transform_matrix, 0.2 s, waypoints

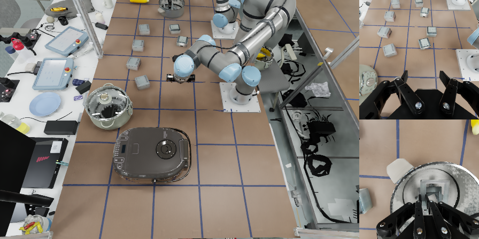R 504 -585 63, -1 0 -100, 6 -100 0, 15. L 426 452 256, 0 -50 -87, -100 -1 0, 88. Camera 469 1124 1033, -4 -48 -87, -100 0 5
right matrix: 0.998 0.064 -0.006 0.504 0.064 -0.998 0.001 -0.585 -0.006 -0.002 -1.000 0.063; gripper: 0.015
left matrix: 0.008 -1.000 0.001 0.426 -0.868 -0.008 -0.497 0.452 0.497 0.004 -0.868 0.256; gripper: 0.088

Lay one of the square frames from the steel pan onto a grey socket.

right matrix: 0.983 0.183 -0.004 0.502 0.183 -0.983 0.000 -0.569 -0.004 0.000 -1.000 0.118; gripper: 0.000
left matrix: 0.010 -1.000 0.001 0.426 -0.868 -0.009 -0.497 0.452 0.497 0.004 -0.868 0.256
